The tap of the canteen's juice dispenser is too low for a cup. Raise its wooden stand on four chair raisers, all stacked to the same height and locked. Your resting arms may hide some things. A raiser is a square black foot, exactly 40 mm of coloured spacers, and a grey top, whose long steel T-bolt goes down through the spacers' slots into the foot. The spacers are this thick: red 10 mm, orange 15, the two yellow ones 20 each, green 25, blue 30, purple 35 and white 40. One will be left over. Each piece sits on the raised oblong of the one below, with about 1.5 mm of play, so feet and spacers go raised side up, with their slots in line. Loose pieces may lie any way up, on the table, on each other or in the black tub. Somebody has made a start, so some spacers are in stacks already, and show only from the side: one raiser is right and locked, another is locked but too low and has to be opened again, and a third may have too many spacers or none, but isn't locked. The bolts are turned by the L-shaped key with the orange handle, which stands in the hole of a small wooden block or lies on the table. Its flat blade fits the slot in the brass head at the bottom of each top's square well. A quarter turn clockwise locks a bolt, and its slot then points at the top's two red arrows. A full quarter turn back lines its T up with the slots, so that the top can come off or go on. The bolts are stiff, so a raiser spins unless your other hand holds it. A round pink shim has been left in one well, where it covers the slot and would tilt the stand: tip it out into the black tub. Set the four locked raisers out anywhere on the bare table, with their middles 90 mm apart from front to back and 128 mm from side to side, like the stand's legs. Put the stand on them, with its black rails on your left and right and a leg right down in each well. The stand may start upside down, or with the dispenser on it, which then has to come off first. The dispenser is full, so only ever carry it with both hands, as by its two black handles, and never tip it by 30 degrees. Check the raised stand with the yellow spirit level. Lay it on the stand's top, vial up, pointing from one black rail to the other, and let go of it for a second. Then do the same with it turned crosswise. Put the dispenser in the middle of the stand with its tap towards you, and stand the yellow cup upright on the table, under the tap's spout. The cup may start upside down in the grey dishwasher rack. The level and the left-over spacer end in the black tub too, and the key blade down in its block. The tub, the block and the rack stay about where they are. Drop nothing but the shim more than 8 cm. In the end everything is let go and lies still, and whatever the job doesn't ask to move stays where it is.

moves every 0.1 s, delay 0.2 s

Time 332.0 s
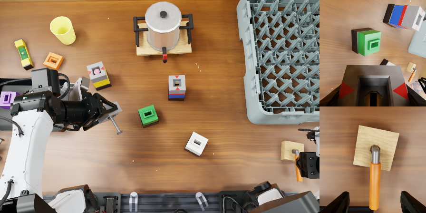C572 R606702274499598519600501502054 L463685306567571522564430531053

L529504487511521498490
L538503484516529497490
L538500485520531495490
L537498488522530494490
L537498487522530493490
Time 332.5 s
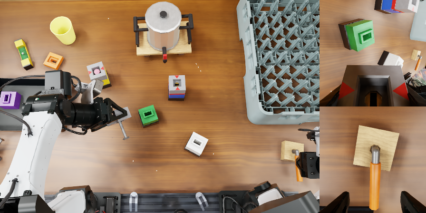C572 R606702274499598519600501502054 L474686302574566513567426500053

L537498487522530492490
L537498487522530491490
L537499487522530491490
L537501486520530490490
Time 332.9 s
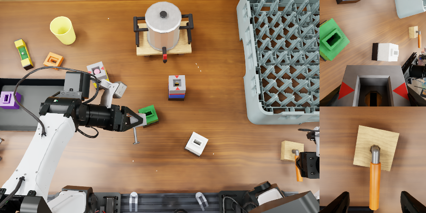C572 R606702274499598519600501502054 L485685300580560506558426465053

L537502486520529489490
L537502486521528489490
L537500486521528488490
L537500486521527487490
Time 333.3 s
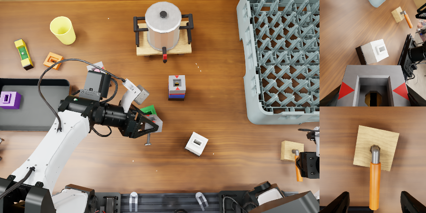C572 R606702274499598519600501502054 L497685297586552494535434433053

L537500488521527486490
L538498489522526485490
L539496490522526483490
L540492492524526482490
